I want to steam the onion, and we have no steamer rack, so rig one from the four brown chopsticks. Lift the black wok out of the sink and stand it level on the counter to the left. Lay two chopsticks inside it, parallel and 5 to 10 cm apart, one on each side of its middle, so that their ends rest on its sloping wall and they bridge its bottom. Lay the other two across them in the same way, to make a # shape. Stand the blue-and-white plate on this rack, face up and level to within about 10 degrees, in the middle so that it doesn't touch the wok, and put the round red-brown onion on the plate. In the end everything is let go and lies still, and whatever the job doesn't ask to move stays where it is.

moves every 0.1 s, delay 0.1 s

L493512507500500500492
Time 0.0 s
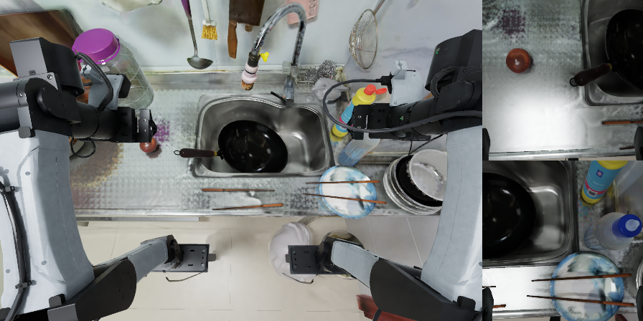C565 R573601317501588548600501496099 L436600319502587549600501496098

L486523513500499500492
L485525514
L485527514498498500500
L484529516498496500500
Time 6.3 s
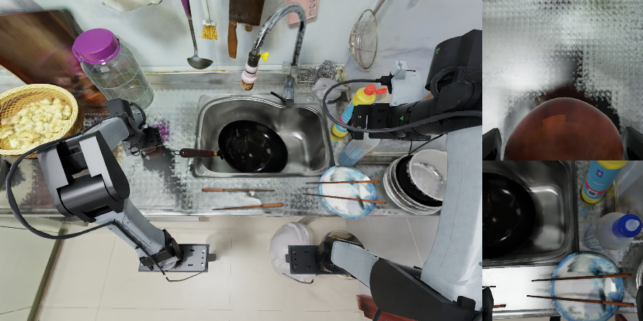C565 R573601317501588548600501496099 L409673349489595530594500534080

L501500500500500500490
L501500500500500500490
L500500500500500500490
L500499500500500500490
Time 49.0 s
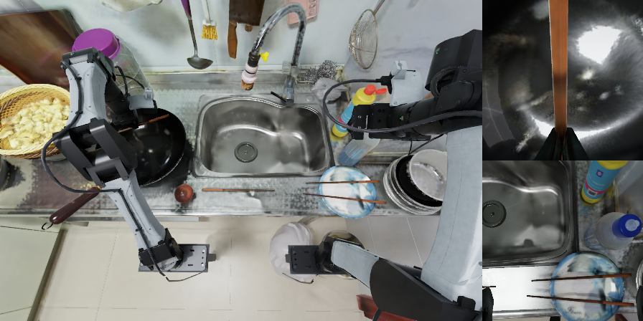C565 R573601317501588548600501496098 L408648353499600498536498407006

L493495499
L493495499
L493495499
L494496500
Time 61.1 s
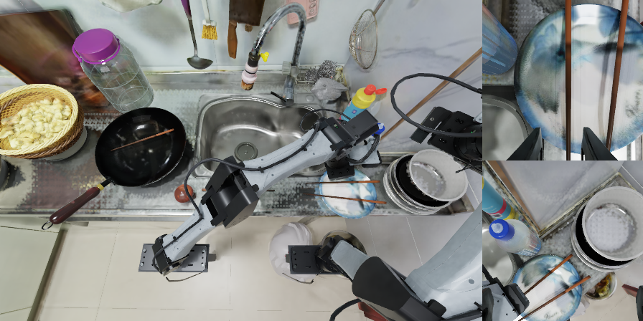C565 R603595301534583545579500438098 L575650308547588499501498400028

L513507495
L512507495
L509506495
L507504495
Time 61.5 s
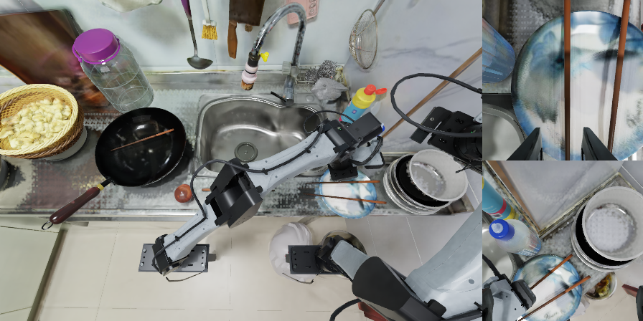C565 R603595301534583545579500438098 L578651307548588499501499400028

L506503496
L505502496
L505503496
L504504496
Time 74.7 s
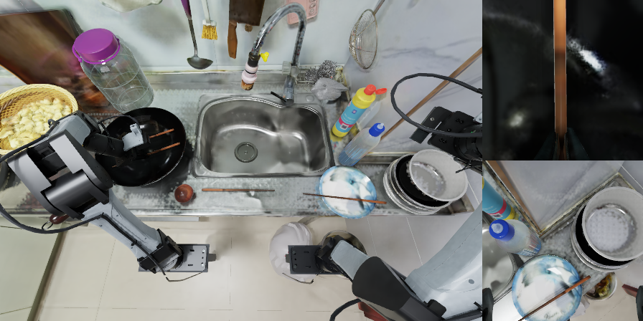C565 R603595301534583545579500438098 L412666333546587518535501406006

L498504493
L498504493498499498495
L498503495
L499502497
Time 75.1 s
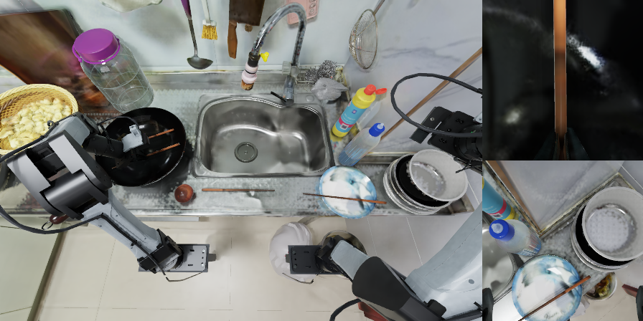C565 R603595301534583545579500438098 L412667333546587518536500407006

L500502499
hold
hold
hold
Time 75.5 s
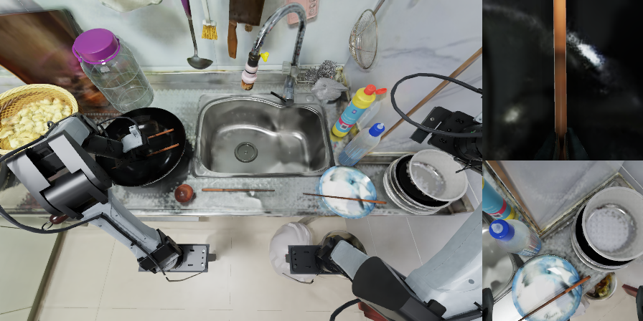C565 R603595301534583545579500438098 L412667333546587518536500407006

L500501499500499499523
L500501499500499499523
L501500499500499500516
L502498501
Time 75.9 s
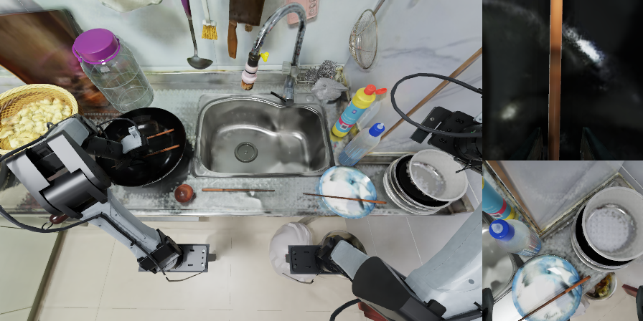C565 R603595301534583545579500438098 L411668332547587518537499407027

L502497502
L502496503
L502496502
L502496502
L501496502
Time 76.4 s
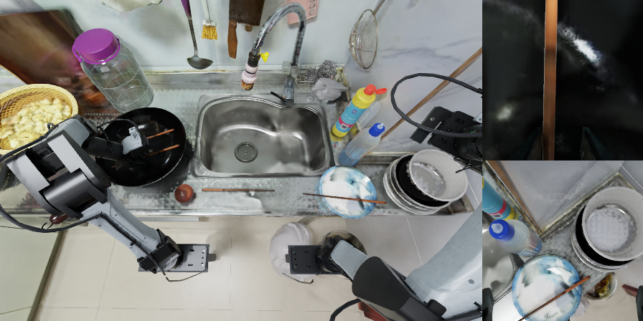C565 R603595301534583545579500438098 L411669331547587517537498407027

L500496502
L500496501
L500496501
L500496501
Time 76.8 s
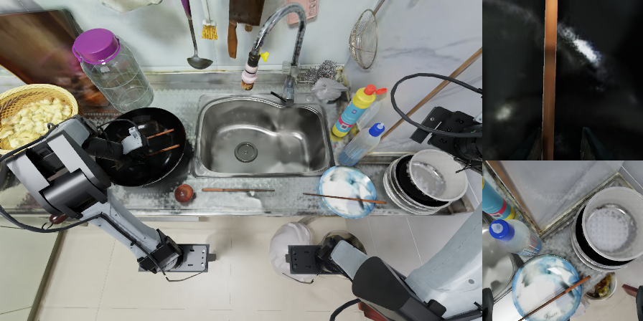C565 R603595301534583545579500438098 L411668331547587517537498407027

L500497501
hold
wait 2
L501487499
L502475497
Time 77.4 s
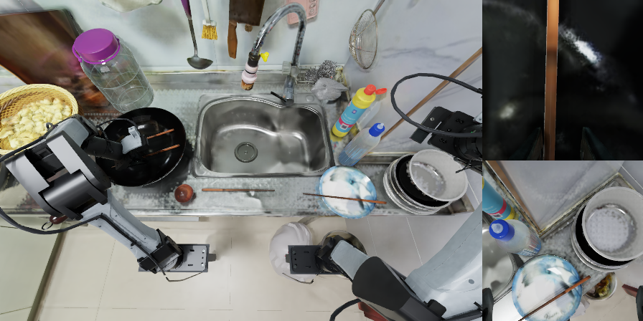C565 R603595301534583545579500438098 L411667331546587518537499407027

L513462497500502502500
L521453500501504505500
L529458500501506508500
L531468499500506510500
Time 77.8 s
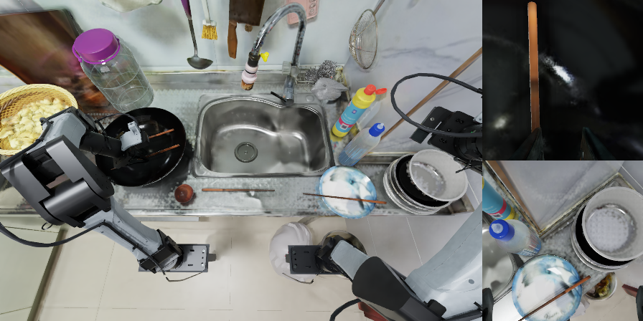C565 R603595301534583545579500438098 L418656329547587516534498406027

L531478494497505510500
L523490491494503507500
L523496487493502507500
L527499485493503508500
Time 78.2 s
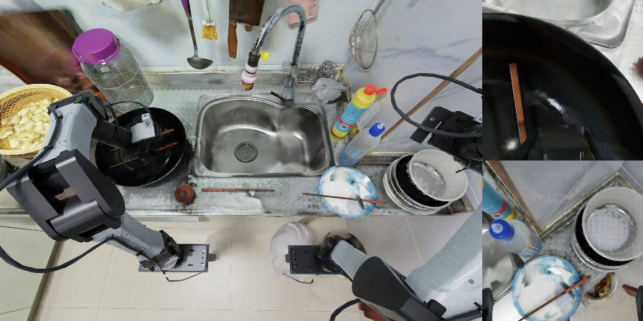C565 R603595301534583545579500438098 L429647329540590514527503404027

L535497483494504509500
L524497488495502508500
L522501487495502508500
L525505485494502509500
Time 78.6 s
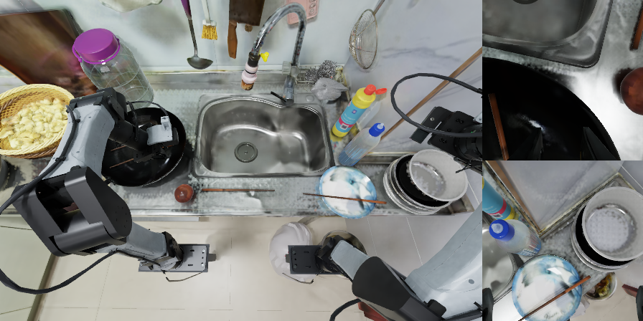C565 R603595301534583545579500438098 L440645324535593510521502402027

L533506482494504510500
L523504488496502509500
L521505489497501509500
L524508487497501510500
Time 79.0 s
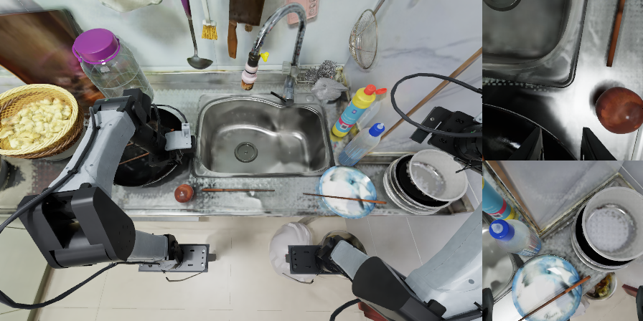C565 R603595301534583545579500438098 L451645319529596504515500401027

L531508484497503511500
L521506489497501510500
L520507491498500510500
L523510490498501511500
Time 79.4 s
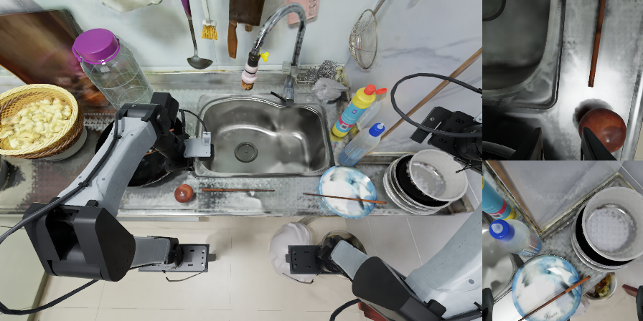C565 R603595301534583545579500438098 L462646314521598501508499400027

L531510487498503512500
L521508491499500510500
L520509493500499510500
L523512492500500511500
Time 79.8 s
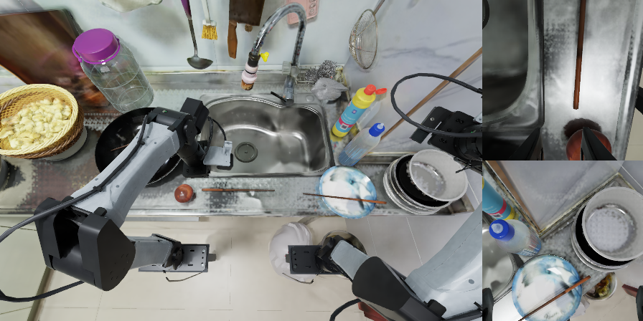C565 R603595301534583545579500438098 L472648309514599499502499400027

L528513490500502511500
L520514494499500510500
L514518497499498509500
L512519499499498508500
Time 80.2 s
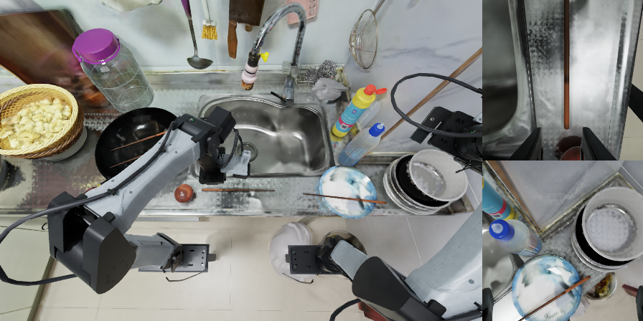C565 R603595301534583545579500438098 L482649305508600500497500400027

L511519498499499508500
L508518498499499507500
L506517500499499507500
L504515500499499506500
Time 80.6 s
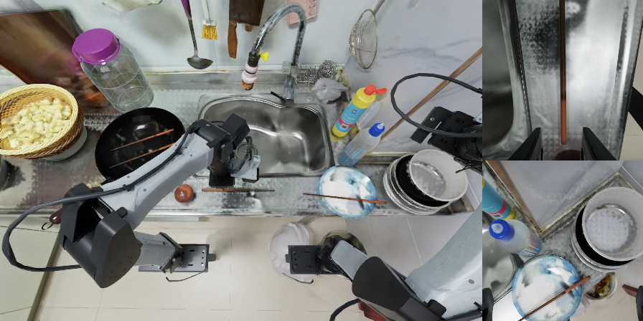C565 R603595301534583545579500438098 L487653303505600500497500400027

L503514501499499506500
L503513501500499506500
L503514501500500506500
L503514500499500506500
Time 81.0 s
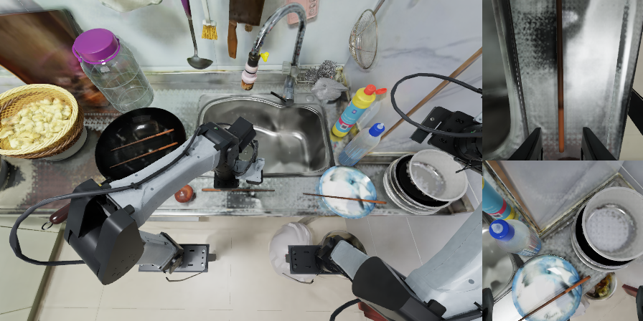C565 R603595301534583545579500438098 L490654302503600500497500400027

L500513501499500505500
L498511502499499505500
L497510503500499505500
L497510502500500505500
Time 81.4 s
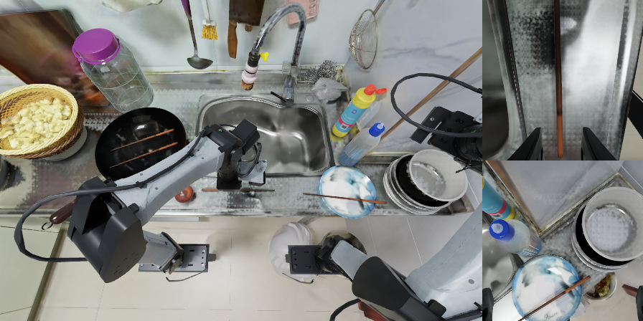C565 R603595301534583545579500438098 L491655302503600500497500400027

L496510502499500505500
L496509502499500505500
L497507502500500504500
L498504502
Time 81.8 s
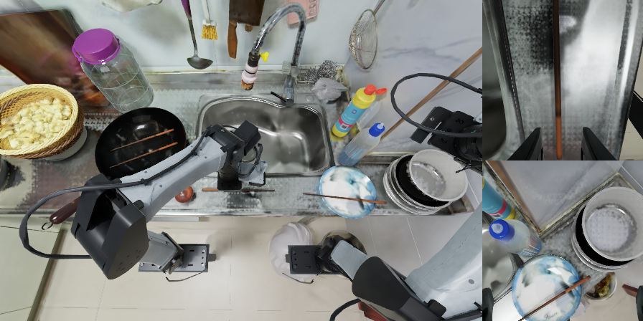C565 R603595301534583545579500438098 L491657302501600499497499400027

L499502501
hold
hold
hold
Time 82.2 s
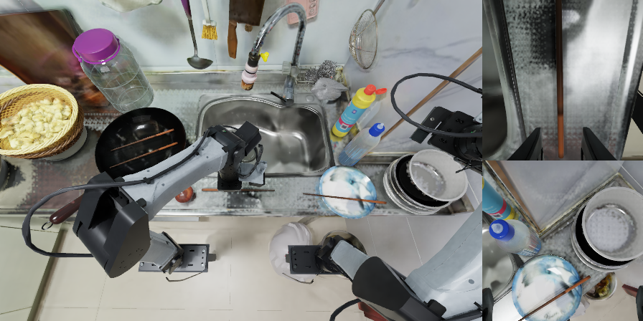C565 R603595301534583545579500438098 L490658302499600500497500400027

hold
L505514501
L509525502
L507527500
L504524498
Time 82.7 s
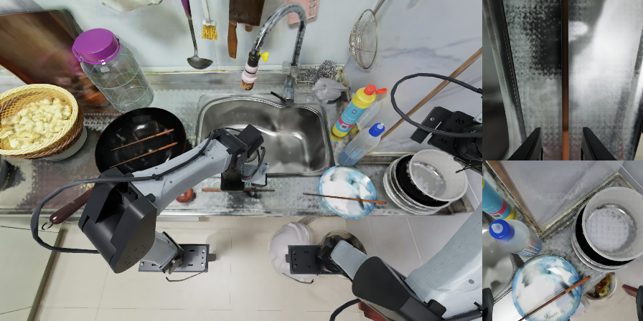C565 R603595301534583545579500438098 L492663303499600501497501400027

L503519500
L503517499
L501515499
L501512499
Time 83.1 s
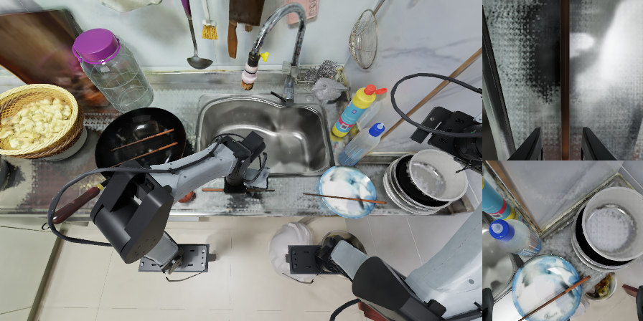C565 R603595301534583545579500438098 L494670303499600500497500400027

L501507499
L500506499
L500506500
L500508500
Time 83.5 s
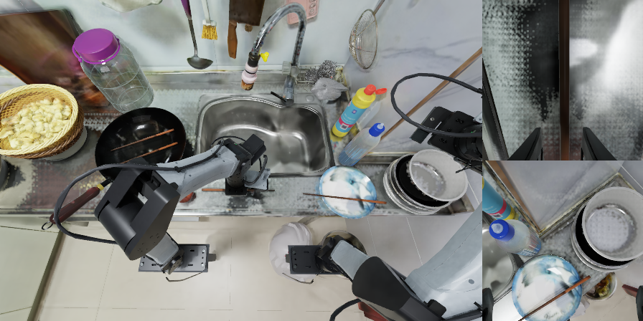C565 R603595301534583545579500438098 L494673303499600500497500400027

L500509500
L500507500
L499504499
hold
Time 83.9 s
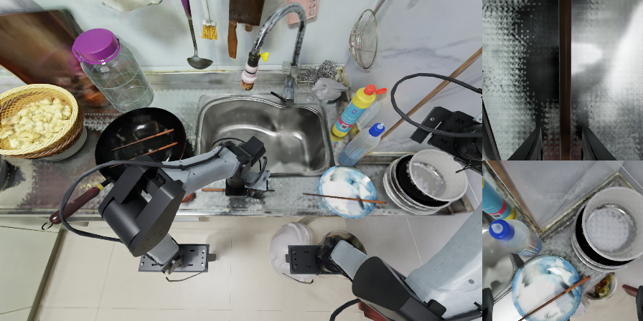C565 R603595301534583545579500438098 L494676303499600500497500400027

hold
hold
L500501500499500500473
L499501499499500500473
L499501499499500500491
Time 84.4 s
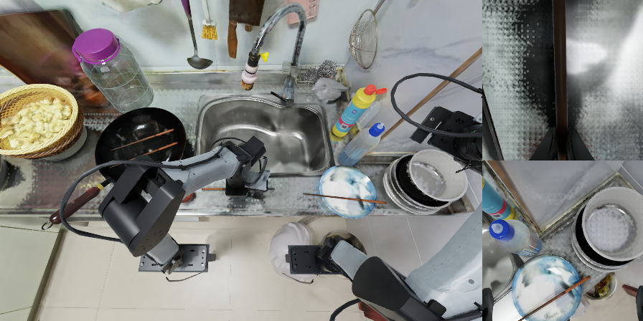C565 R603595301534583545579500438098 L494676303498600501497501400008

L499501499499500500495
L499501498499500500495
L499501498499500500495
hold
hold
hold
L499501498
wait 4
L499491503
L499482507
L497469523499496499495
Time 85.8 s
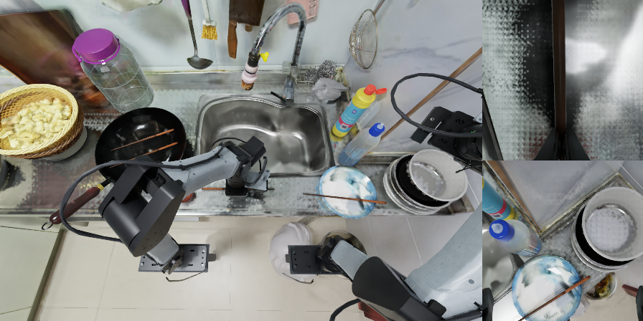C565 R603595301534583545579500438098 L493675303497600500497500400006

L499459541501493498495
L494460551501485498496
L489466550500481499495
L483472544499477500495
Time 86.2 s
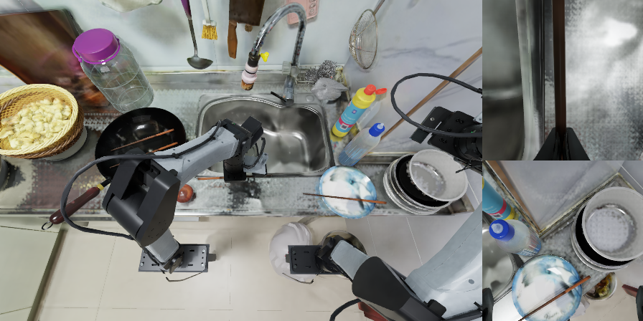C565 R603595301534583545579500438098 L492665312495600497507497400006

L480474541500475500496
L485480530501481499495
L481480527501480499496
L475479525500479500495
